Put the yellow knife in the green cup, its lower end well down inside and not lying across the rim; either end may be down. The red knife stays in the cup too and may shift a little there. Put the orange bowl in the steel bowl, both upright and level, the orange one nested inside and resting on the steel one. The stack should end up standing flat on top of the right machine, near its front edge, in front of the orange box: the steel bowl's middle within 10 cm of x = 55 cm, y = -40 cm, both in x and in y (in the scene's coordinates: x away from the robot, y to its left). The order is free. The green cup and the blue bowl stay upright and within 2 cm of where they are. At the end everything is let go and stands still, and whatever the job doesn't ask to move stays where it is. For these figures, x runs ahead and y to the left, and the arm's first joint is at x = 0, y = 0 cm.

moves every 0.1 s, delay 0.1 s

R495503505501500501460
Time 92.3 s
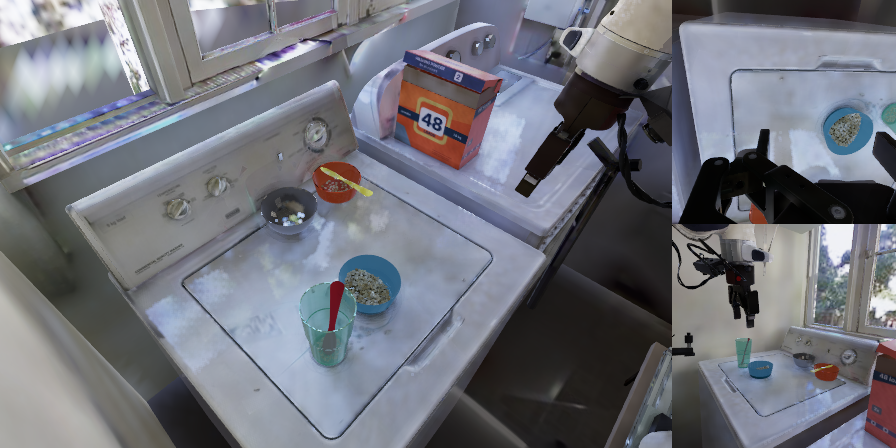C546 R574597364479598497434484427088e667532275

R490506509502500501460
R478512520505500502461
R469518528507500503471
R456526538509500504480
R448531545510500505489
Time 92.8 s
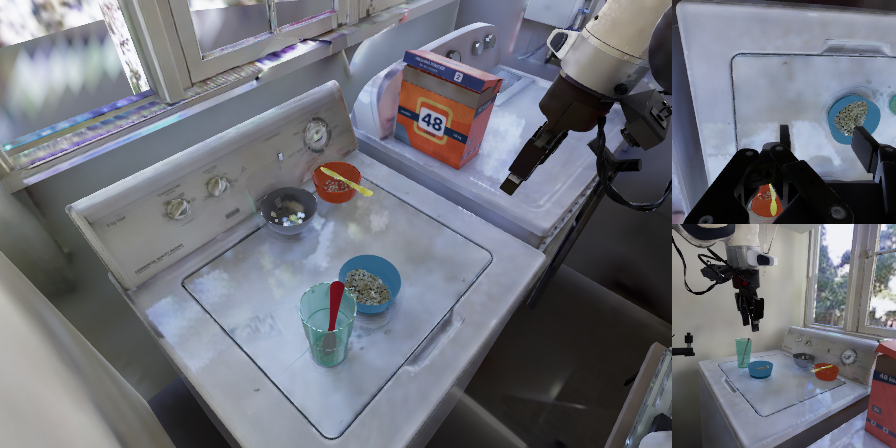C546 R569600369476597502434485427053e664531278

R443534551511499505500
R440535553512499506500
R438534556512499506500
R436532557513499506500
R435530558512499506500
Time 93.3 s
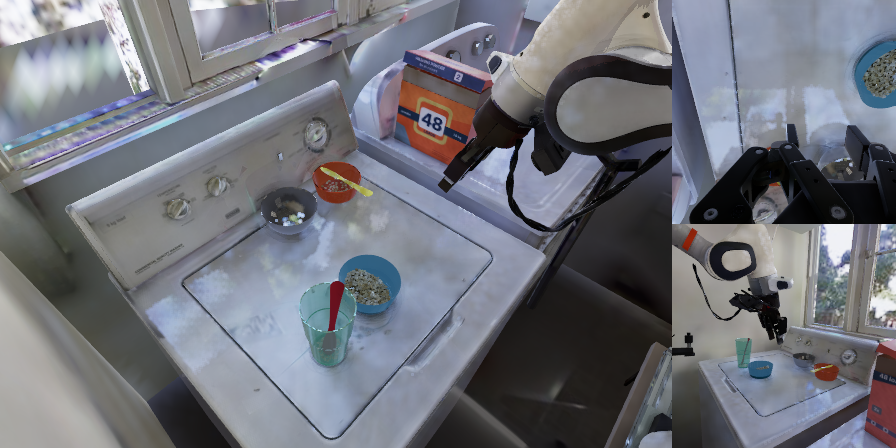C546 R550613387469594517434492426047e650530290

R434530558512499506500
R440526553511499505500
R445524549510499505500
R457517539508499504500
R466510532507499503500
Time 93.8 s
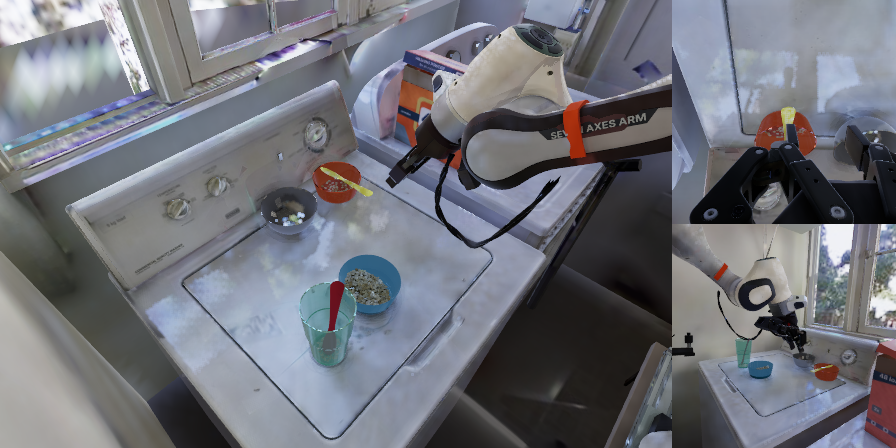C546 R530625404463588530434498425047e632533304

R477503521505499502500
R485497513503498501500
R491494508
R494493506
R495494504
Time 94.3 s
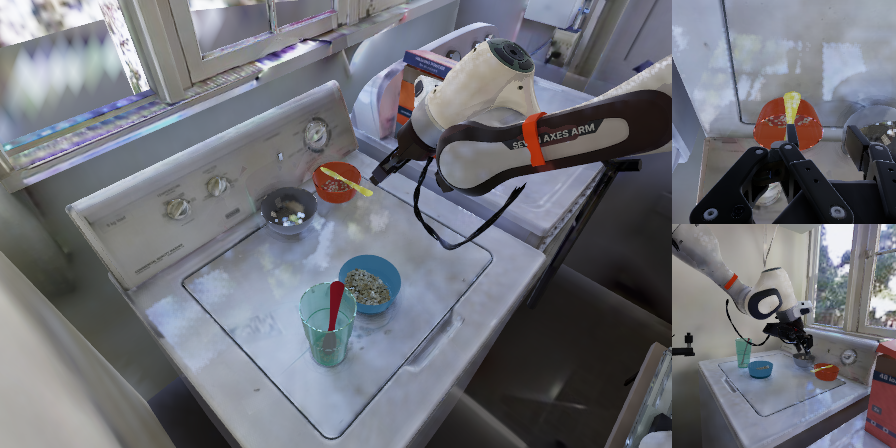C546 R524628410462586533434499425047e626536310

R496495504
R496496503
R496496503
R496496503
R496496503
R496496503
R497497503
R498498502
R499500502
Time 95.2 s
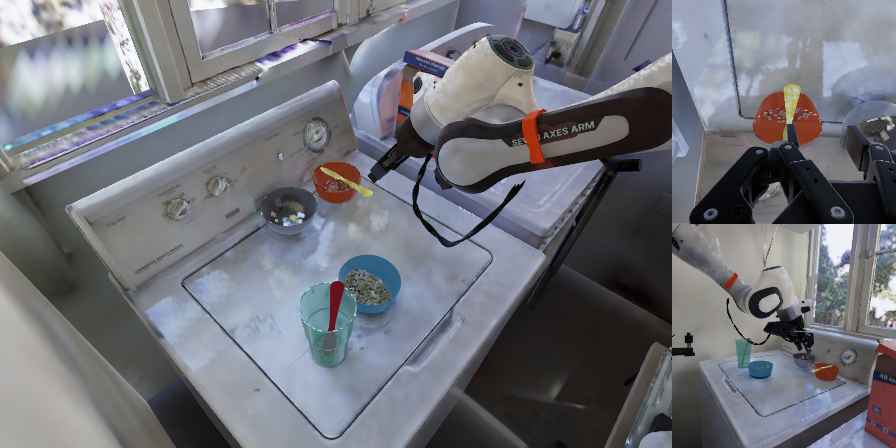C546 R523627410461586534435500424047e625536310

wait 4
R499507504
R498514507499501499500
R495529515497501498500
R492540522497501497500
R490546526496501497500
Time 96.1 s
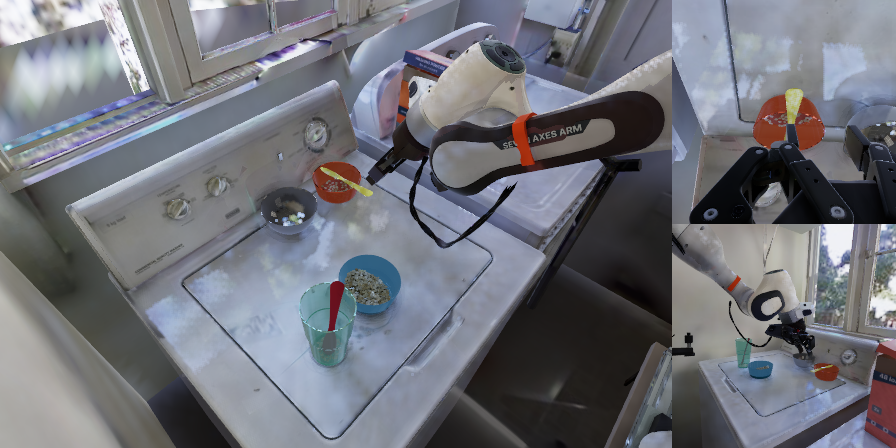C546 R522631412463587533435501424047e623538312

R488547527496501497500
R488540521497501498500
R488533516
R490526510
R491521507
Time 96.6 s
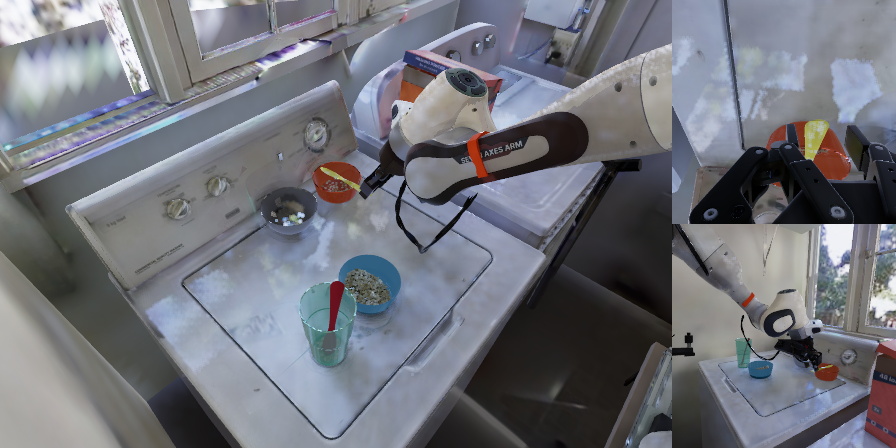C546 R520648419467590530434501425047e614546321

R493513505
R495506504
R497500503
R498497503
R498497502
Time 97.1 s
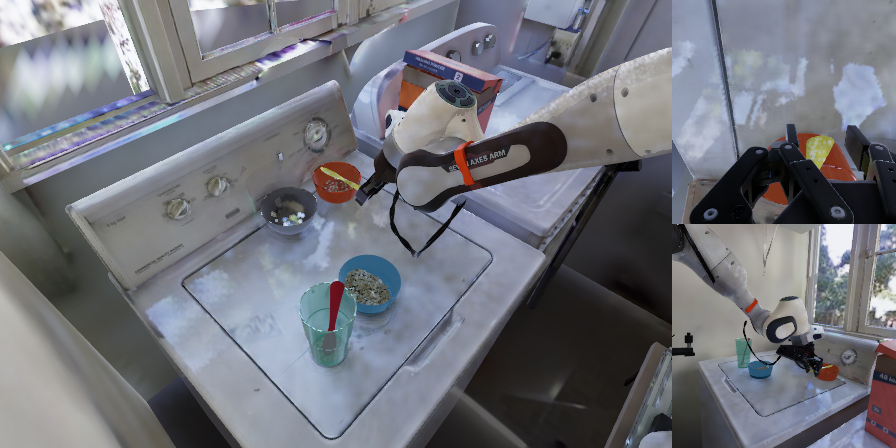C546 R518653420468590530434501425047e611549323

R499497502
R499498501
R499498501
R499498501
R499498501
hold
R500499500500500501460
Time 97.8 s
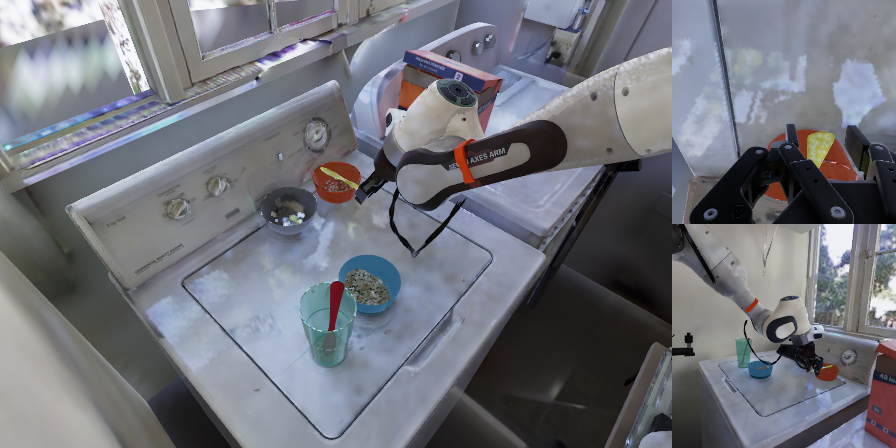C546 R518652421467589530434500425047e612549324

R500500499500500501460
R500501499500500500460
R501501499500500500466
R501502499500500500475
R501502499500500500479
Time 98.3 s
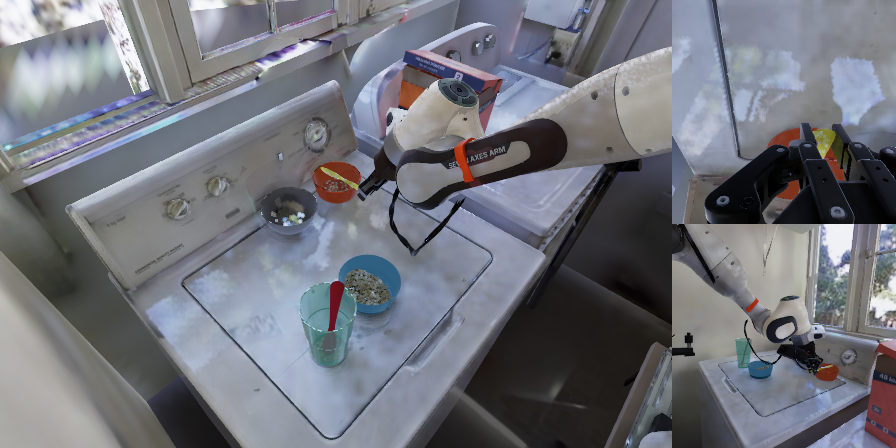C546 R518652421466589530434500425022e612548324

R501493499500500500479
R501484498500500500479
R501465495499501499490
R503447490497502499490
R502432473489506496490
R502422457481511494490
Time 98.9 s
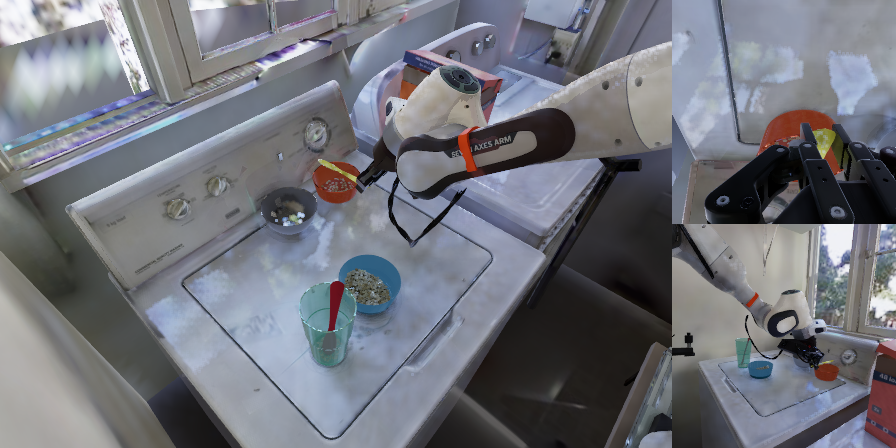C546 R516644421465589529434498425022e613547322

R500424443474517491490
R498429436470520489490
R497438435468522488490
R495444438467523488490
R492449439467524488490
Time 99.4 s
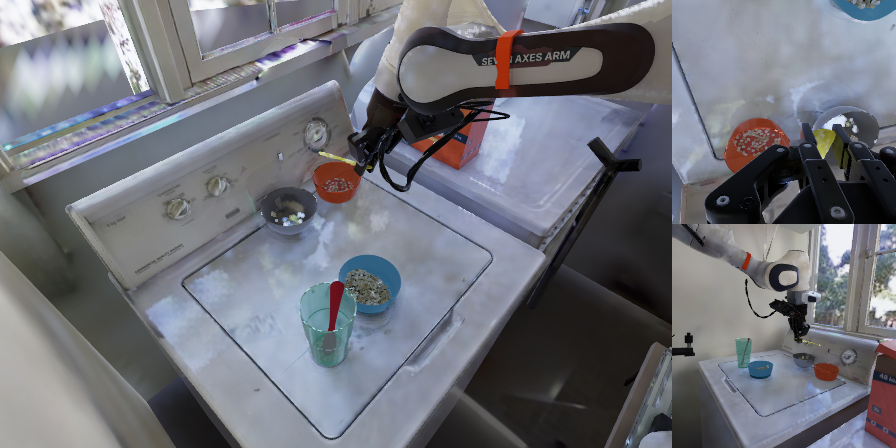C546 R514616399475597501422481441022e617542316

R489452440467524488490
R485456440467524487490
R482459438466524486490
R481463436466524486490
R480466435466523485490
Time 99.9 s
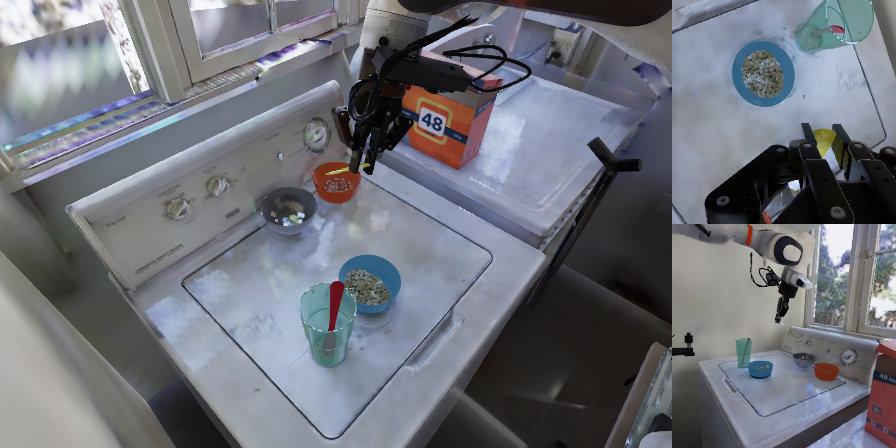C546 R510597373481591464408470474022e613546319

R481470433466523485490
R482472431466523485490
R483476428466523484490
R484479424466523484490
R488485426468521484490
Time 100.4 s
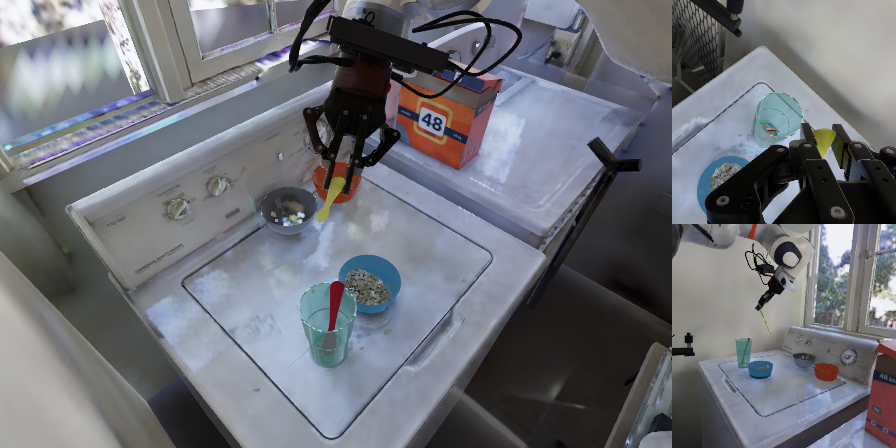C546 R499585347477570432403477509022e609549321

R492489430471519485490
R498493443477516486490
R502496454483514487490
R507500470490510489490
R509501482494508491490
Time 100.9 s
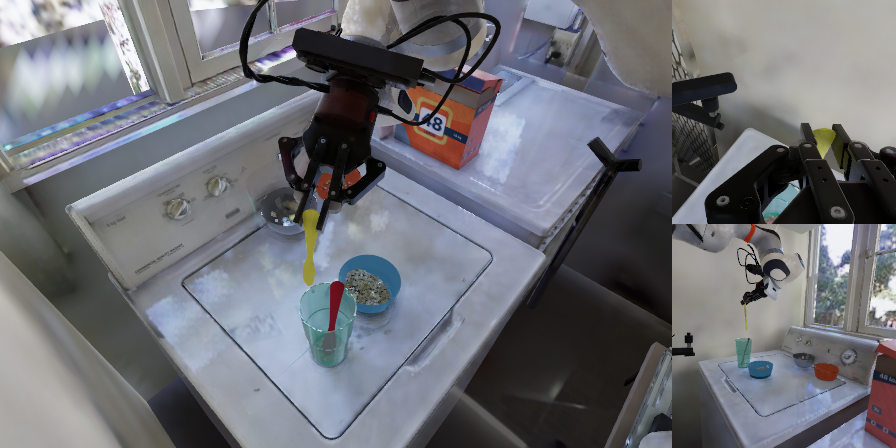C546 R492580326470548417405492530022e612545317

R510502489497506492490
R509502492498505493490
R508503494498504493490
R508503494499504493490
R507503495499504493490
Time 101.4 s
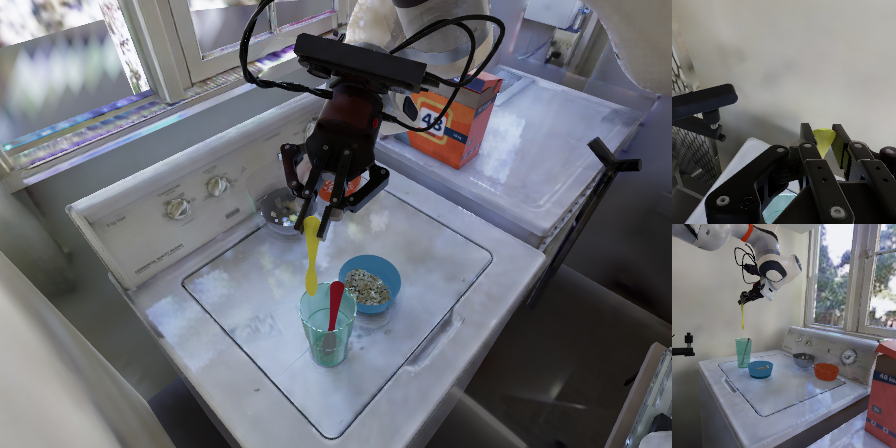C546 R493580324469546417405494532022e614543315

R507503495499504493490
R507502495499504493490
R507502495499504493490
R508502495499504493490
R508502495499504493490
R508502495499504493490
R507503495499504493490
R507503495499503493490
R507502495499503494490
R506502496499502495490
R505502496499502495490
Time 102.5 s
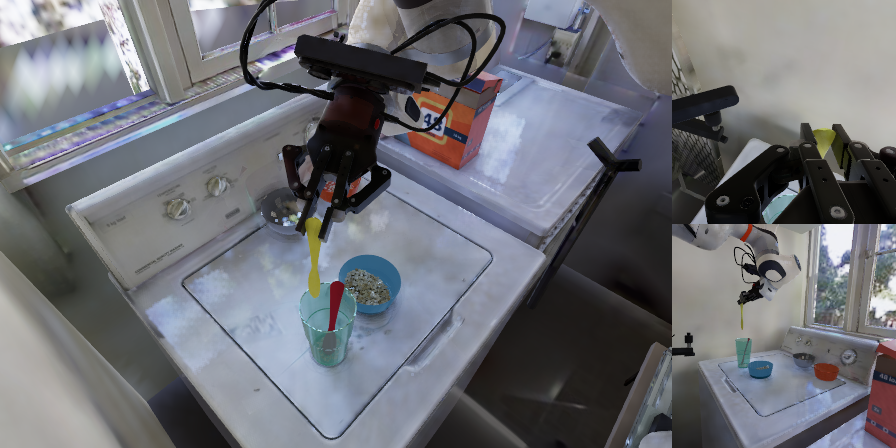C546 R493580324469546417406496533022e614543315

R505502497499502495490
R505502497500502495490
R505502497500502495490
R505502497500502495490
R505502497500502495490
R505502497500502495490
R505503497500502496490
R504503498500501497490
R505511500
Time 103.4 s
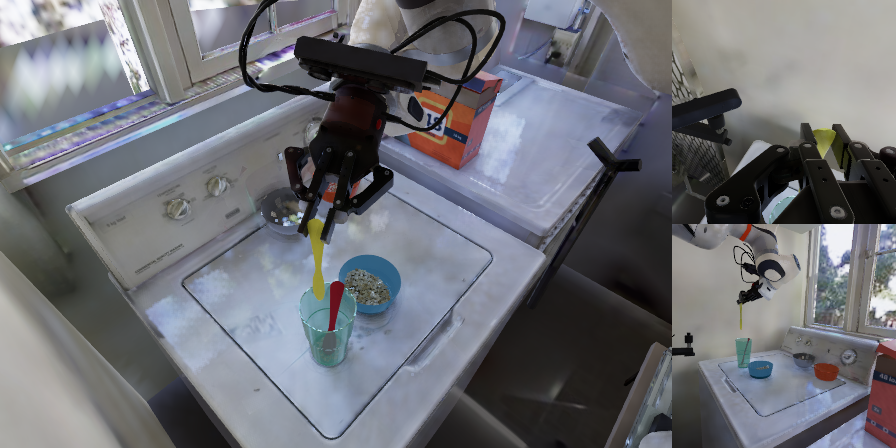C546 R494580323469546417406499535022e615542314

R505518501
R505534502
R505546502
R504555501
R504560501502499502490
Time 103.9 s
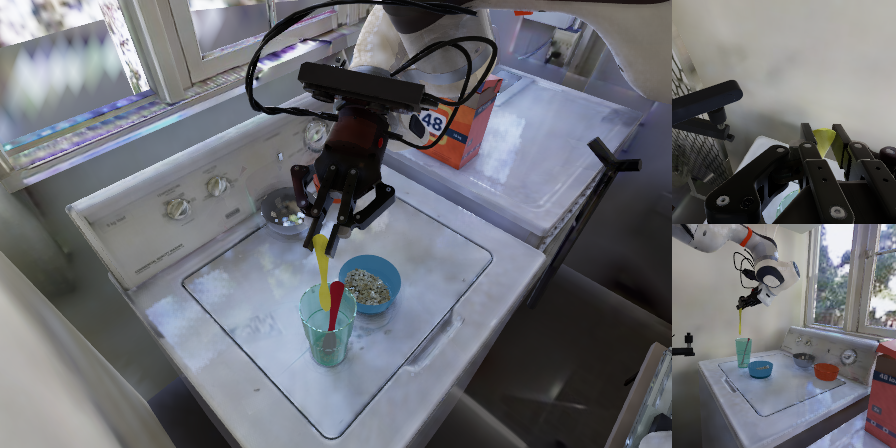C546 R495588323469546417407502537022e615542314

R503561501502498502490
R501561501502498502490
R500554502502497502490
R499546502502497502490
R499538502502497502490
